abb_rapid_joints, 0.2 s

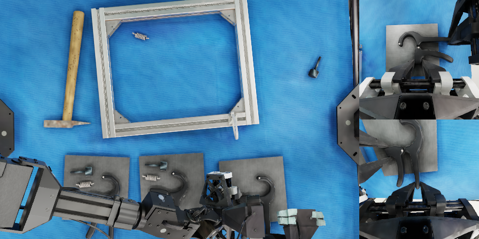R joints 51 18 25 -15 50 155, -250 -207 27, 16 13 -98, -6 -99 -14, 11. L joints -20 43 -15 28 30 -42, -167 -139 26, 4 -60 -80, -100 -5 -1, 19. Camera 1 -3 836, 2 -1 -100, -2 -100 1
T_ROB_R: MoveAbsJ [51.1,17.5,25.2,-14.6,50.3,154.7], vmax, fine, tool0;
T_ROB_R: g_MoveTo 11.2;
T_ROB_L: MoveAbsJ [-19.7,43.4,-14.6,27.9,29.6,-42.4], vmax, fine, tool0;
T_ROB_L: g_MoveTo 18.7;

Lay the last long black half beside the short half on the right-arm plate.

T_ROB_R: g_MoveTo 0.0;
T_ROB_L: MoveAbsJ [-20.2,43.8,-15.4,29.7,30.9,-43.4], vmax, fine, tool0;
T_ROB_L: g_MoveTo 0.0;
